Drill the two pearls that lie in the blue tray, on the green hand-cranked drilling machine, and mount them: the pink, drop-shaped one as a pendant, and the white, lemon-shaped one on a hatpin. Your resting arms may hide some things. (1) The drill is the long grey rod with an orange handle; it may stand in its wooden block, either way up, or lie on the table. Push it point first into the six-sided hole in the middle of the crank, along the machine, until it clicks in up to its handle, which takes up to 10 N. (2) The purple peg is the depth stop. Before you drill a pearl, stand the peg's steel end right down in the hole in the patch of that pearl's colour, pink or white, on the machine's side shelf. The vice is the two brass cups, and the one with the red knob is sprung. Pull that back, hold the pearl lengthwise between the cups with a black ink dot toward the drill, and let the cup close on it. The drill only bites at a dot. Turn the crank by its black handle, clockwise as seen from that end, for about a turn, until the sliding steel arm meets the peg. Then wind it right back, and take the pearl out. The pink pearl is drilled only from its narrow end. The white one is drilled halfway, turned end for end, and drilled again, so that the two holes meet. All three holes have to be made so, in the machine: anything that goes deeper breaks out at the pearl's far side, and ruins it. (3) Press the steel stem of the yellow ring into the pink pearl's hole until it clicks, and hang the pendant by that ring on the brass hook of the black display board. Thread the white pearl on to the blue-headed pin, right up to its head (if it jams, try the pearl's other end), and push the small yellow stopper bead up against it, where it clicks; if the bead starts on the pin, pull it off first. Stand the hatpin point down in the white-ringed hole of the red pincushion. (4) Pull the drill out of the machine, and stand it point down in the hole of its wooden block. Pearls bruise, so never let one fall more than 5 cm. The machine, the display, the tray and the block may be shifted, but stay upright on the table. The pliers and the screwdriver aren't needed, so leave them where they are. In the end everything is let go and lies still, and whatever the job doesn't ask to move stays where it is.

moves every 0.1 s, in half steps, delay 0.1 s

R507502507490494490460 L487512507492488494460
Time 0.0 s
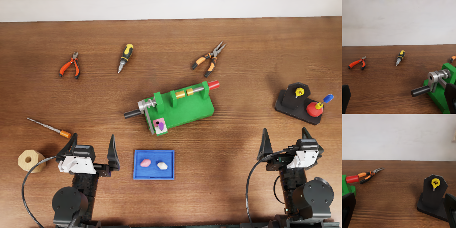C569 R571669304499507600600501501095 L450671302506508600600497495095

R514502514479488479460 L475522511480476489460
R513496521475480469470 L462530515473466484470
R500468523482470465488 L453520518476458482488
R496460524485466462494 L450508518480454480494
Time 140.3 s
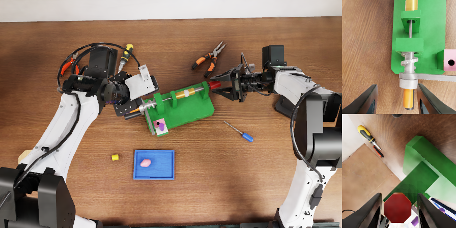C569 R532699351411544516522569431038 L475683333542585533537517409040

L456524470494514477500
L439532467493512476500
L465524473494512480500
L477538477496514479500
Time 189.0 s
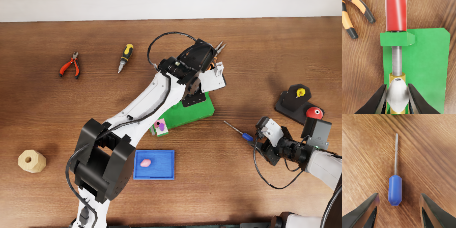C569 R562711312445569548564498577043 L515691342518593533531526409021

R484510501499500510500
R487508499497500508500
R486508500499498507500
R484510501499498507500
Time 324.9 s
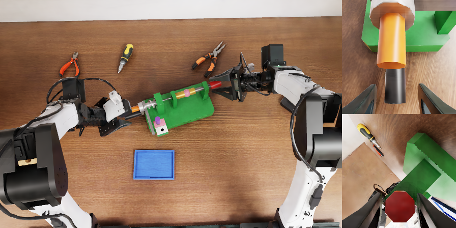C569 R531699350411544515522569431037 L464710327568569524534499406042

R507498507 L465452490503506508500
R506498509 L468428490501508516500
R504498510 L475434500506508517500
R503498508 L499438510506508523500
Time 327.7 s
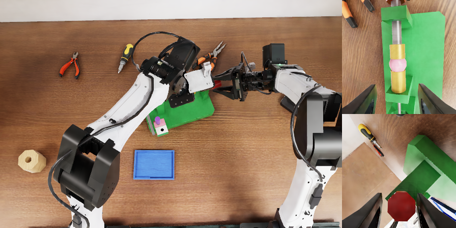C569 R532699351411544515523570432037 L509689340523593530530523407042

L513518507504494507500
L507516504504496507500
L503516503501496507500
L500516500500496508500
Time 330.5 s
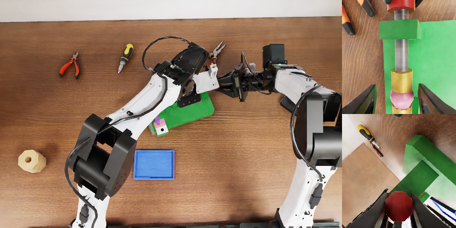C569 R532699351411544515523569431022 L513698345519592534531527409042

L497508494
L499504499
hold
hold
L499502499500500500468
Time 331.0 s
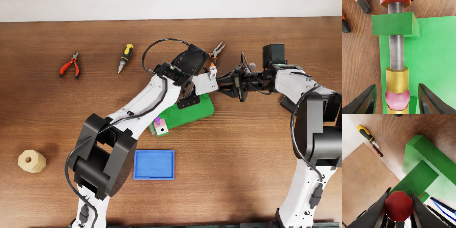C569 R532699351411544515523569431022 L512699344518593533531526409042

L499500499500500500468
L499500499500500500485
L499500499500500500488
L499500499500500500488
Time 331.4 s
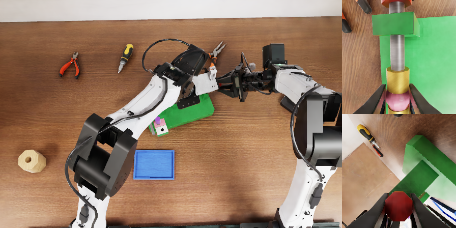C569 R532699351411544515523569431022 L512699344518593533531526409023

L499500499500500500488
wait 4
R508500503 L499494501
R518504504 L499490501
R528506509499500499490 L499490501
R537510511 L500490503
R544512516500504494490 L504492504
R549514516500506492490 L511494506
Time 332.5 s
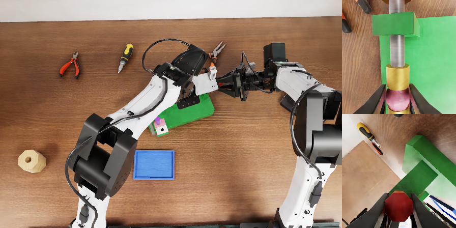C569 R533699351411543513523569432022 L512699344518593533531526409023

R552518516499506490490 L518496507
R557522517499506490490 L523498509
R557524517499506490490 L518494507
R555526516497506489490 L511490506
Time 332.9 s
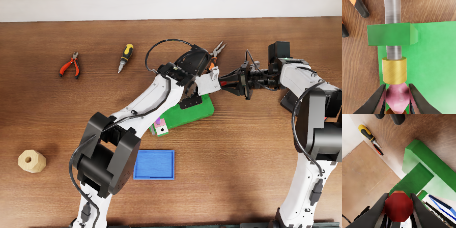C569 R537699352410542513523569432022 L514701344518593532531526408023

R552528513499508487490 L506486506
R552528513497508486490 L506484509
R554530514497508486490 L506484509
R558532516497508486490 L506484509
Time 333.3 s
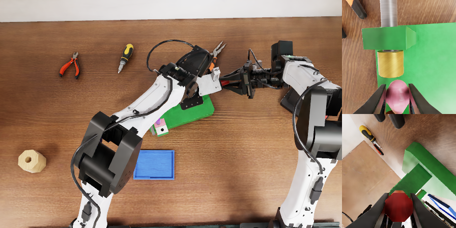C569 R538699353410542512523569432022 L515701344518593532531525408022

R561534516497510483490 L504486507
R561532516497510483490 L504490504
R558532516497512483490 L501494501
R558532516497512483490 L501494501
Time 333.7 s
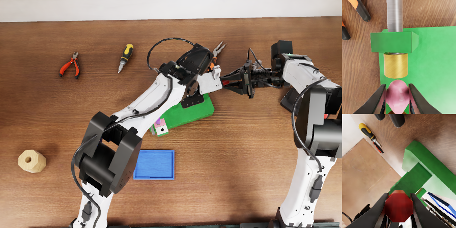C569 R538699353409541511523569432022 L515700345518593532531526409022

R559532514497512483490 L501496501
R559532514497512483490
R559532514497512483490
R559532514497512483490
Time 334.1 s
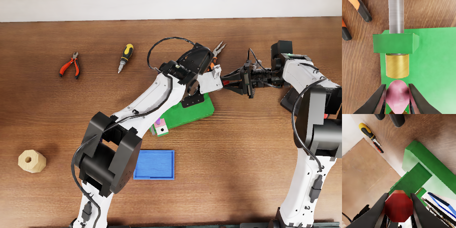C569 R538699353409541510523569432022 L515699345518593533531526409022

R558532516497512483490
R559534517497512480490
R562536517499510479490
R561536519499510479490 L501494499
R561536519499512479490 L503488497
R561536519499512479490 L501482496
R562536517499512479490 L503478497
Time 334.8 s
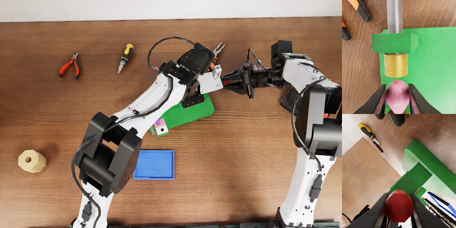C569 R538699353409540510523569432022 L515699345518593532531526408022

R562536517499512479490 L501472496
R561536519499512479490 L503466497
R561536519499512479490 L503464497
R562536517499512479490 L504458499
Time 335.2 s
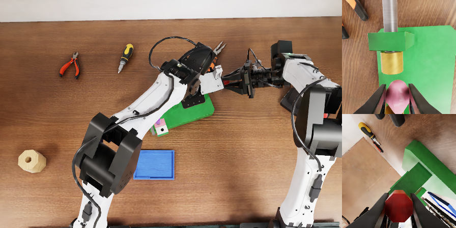C569 R538699353409540510523569432022 L515698343517594531531524408022

R562536517499512479490 L504456499506500497490
R561536519499512479490 L503452500507500496490
R559536517499512479490 L503452500507500496490
R562536517499512479490 L501456501506500494490
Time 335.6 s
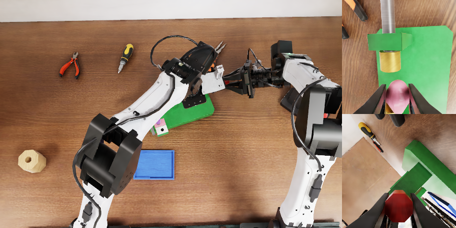C569 R538699353409540510523569432022 L516697343516594530530524408022

R562536517499512479490 L503456503507498493490
R562536517499512479490 L503458503507498493490
R562536517499512479490 L503460503509500494490
R562536517499512479490 L503460503509500494490
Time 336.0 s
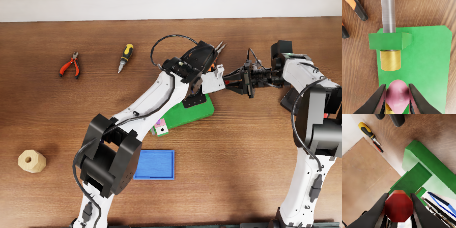C569 R538699353409540510523569432022 L516696343516594530531524408022

R562538517499512479490 L503460503509500494490
R561536519499512479490 L501466501507500496490
R559536517499512479490 L501482501
R562536517499512479490
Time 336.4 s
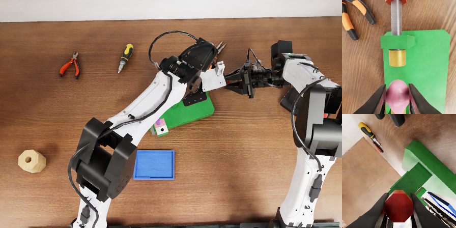C569 R538699353409540510523569432022 L516691343518593533531526409022

R562536517499512479490 L500506500
R562536517499512479490 L500506500
R559536517499512479490 L500506500
R562536517499512479490 L500506500
R561536516499512479490 L500506500
R561536519499512479490 L500506500
R561536519499512479490 L500506500
R562536517499512479490 L500506500
R562536517499512479490 L500506500
R559536517499512479490 L500506500
R561536519499512479490 L500506500
R561536516499512479490 L500506500
R562536517499512479490 L499506499
R561538516499512479490 L499506499
R562536517499512479490 L500506500
R561536516499512479490 L500506500
R549534513499512479490 L499506499
R538530510500512480490 L499506499
R527526507499512482490 L499506499
R517524503500512483490 L499506499
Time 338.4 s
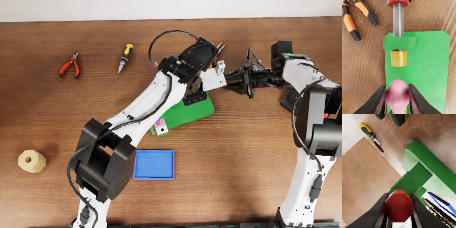C569 R538699353409540510523570432022 L516690343519592534531527409022

R510520501499510484490 L499506499
R508518500499510484490 L499506499
R507514501500510486490 L499506499
R501510499499510487490 L499504499
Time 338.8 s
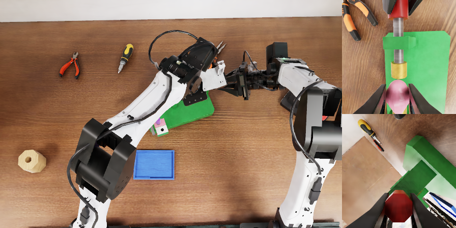C569 R534699351409539511522570432022 L516691343519592534531527409022

R511510503499510487490 L499504499
R514510503500510486490
R511508503501510487490
R508506503500510489490
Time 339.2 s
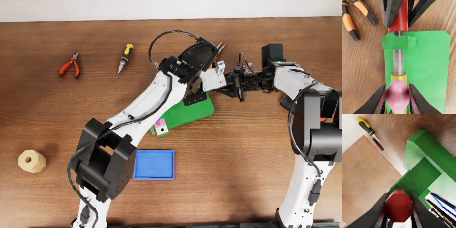C569 R531699350409539511522570432022 L516691343518592533531527409022

R516506504500510489490
R511504503500510489490
R507502501500508489490
R500500500500508489490
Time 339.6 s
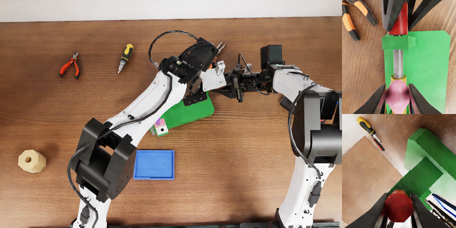C569 R530699350409539512521571432023 L516691343518593533531527409022

R496500499500506489490
R496500499500506489490
R500500500500506489490
R500500500500506489490
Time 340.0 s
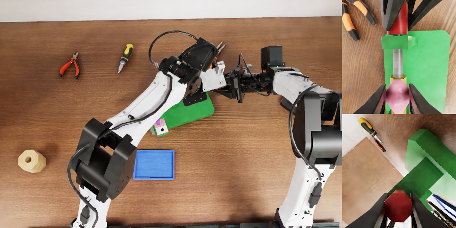C569 R530699350409538514520571432023 L516691343518593533531527409022

R500498500500506489490
R500500500500506489490
R500500500500504489490
R500500500500504489516
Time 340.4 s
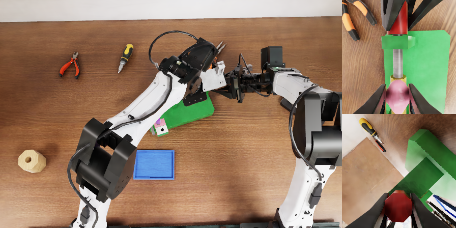C569 R530699350409538514519571432023 L516691343518593533531527409022

R501498501500504489516
R500498500500504489512
R499496496499502493500
R497494494
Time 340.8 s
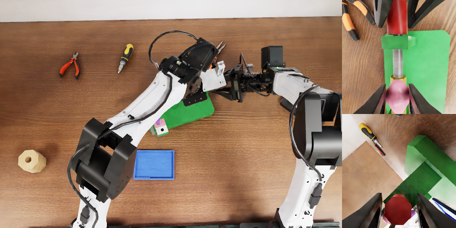C569 R531699351410542516521571432037 L516691343518593533531527409022

R496498493
R497502492
R499502493
R499500496
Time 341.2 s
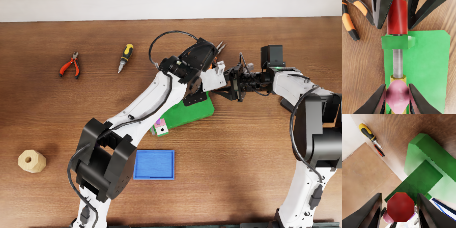C569 R530699351411543516522570432037 L516691343518593533531527409022

hold
hold
R525486494503500492512
R554474489503502483512
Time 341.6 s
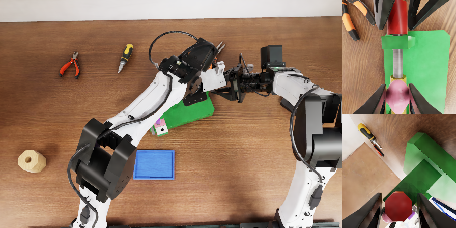C569 R530699349411544515522568430041 L516691343518593533531527409022

R555472502513502482506
R565468517526502472500
R568472514526502461500
R573472512526502452500
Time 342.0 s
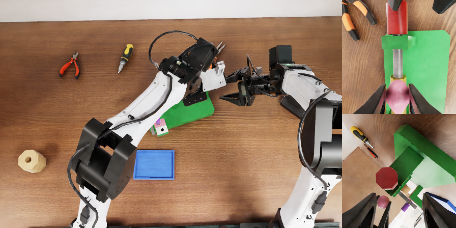C569 R537696345416552514527563428049 L516691343518593533531527409022

R579472514527504448500
R583476513527504445500
R585480509523504444500
R588482503520506444500
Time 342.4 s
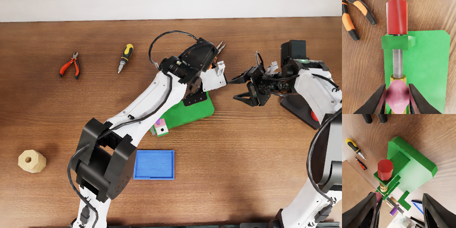C569 R546691343430569520541561433049 L516691343518593533531527409022

R589486502517506443500
R591488498516506442500
R592492493512506441500
R592494490510506442500
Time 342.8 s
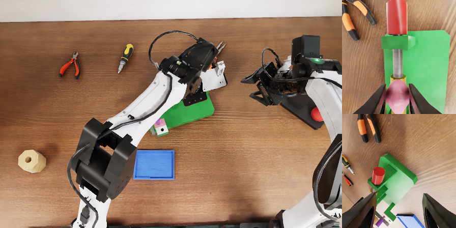C569 R557686342451582528555555437049 L516691343518593533531526409022

R592496488509508441500
R595496485507508442500
R595494485507508442500
R595492485507508442500
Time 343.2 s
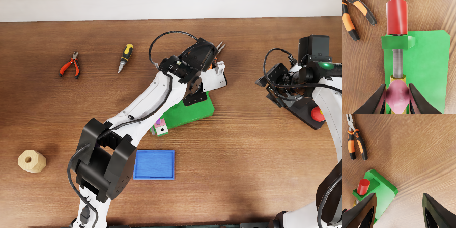C569 R567682339474590535566543438049 L516691343518593533531526409022

R596492483506508441500
R598488485506510441500
R598486488507510439500
R595486490507508442500
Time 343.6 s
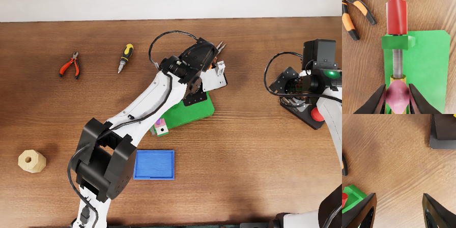C569 R578679336499592540573528437049 L516691343518593533531526409022

R588490489506508446500
R576494492503508455500
R566504496500506463500
R557510503500506472500
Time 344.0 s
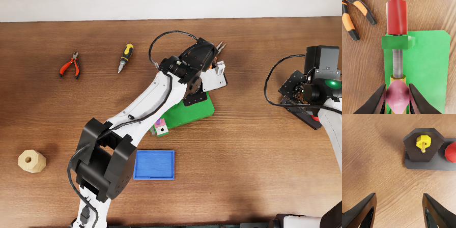C569 R587676334520587544576514436049 L516691343518593533531526409022

R549514504499506476500
R544514504499504479500
R541514504499504482500
R538516504497504483500
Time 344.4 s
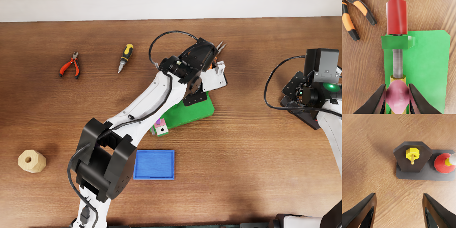C569 R591677335528584545576509436049 L516691343518593533531526409022

R538518504497504483500
R535516504497504486500
R530516502494504489500
R524514502494504491500
